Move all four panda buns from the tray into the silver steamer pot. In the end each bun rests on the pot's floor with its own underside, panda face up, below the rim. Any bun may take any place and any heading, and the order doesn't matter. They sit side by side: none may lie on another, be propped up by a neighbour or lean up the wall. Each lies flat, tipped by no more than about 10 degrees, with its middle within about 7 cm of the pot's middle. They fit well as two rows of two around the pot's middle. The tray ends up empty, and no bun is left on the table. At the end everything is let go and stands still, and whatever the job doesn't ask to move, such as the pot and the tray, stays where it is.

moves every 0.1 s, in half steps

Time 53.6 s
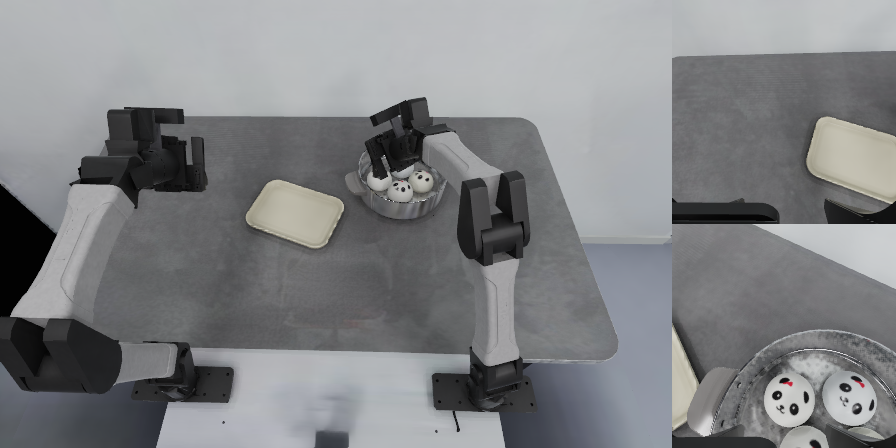C555 R531693424460576551582505558075 L418654382507567574600500490074

R592408409484526488500
R585438416487524490500
R563454432495518494500
R546468442498512496500
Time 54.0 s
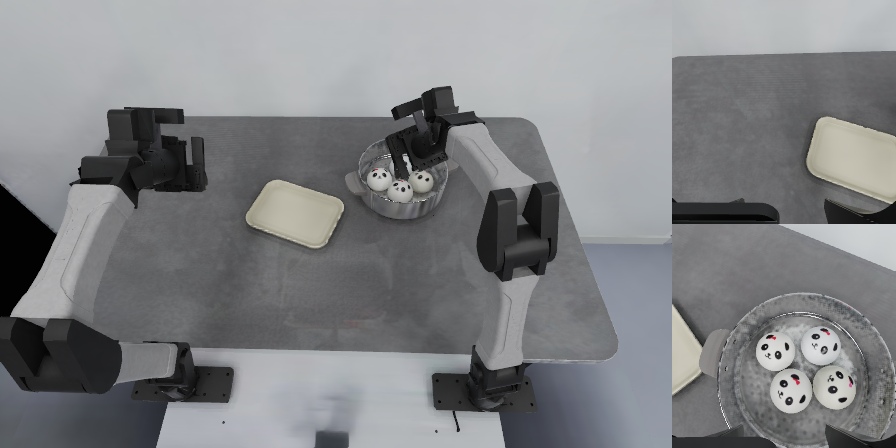C555 R542683413467581549586505550075 L418654382507567574600500490074

R526478462501510498500
R519486472500508497500
R514488478500506497500
R514488481501506498500
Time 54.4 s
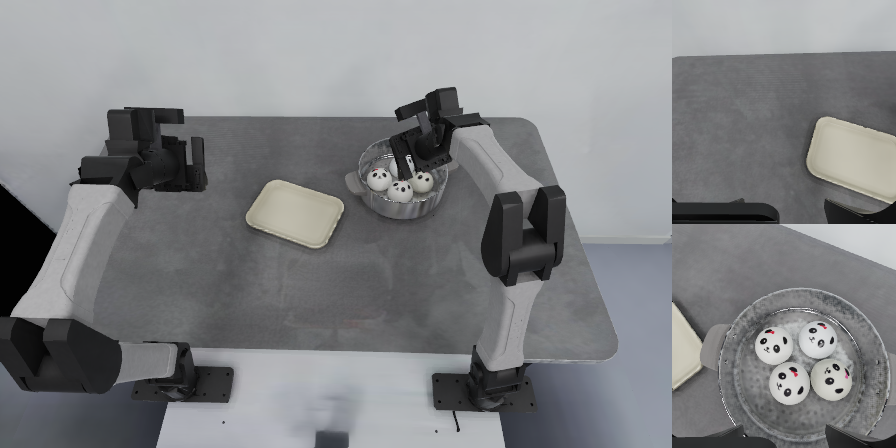C555 R543682412468581549587504549075 L418654382507567574600500490074

R513488480501506498500
R513488480501506498500
R511484488501506498500
R508488493
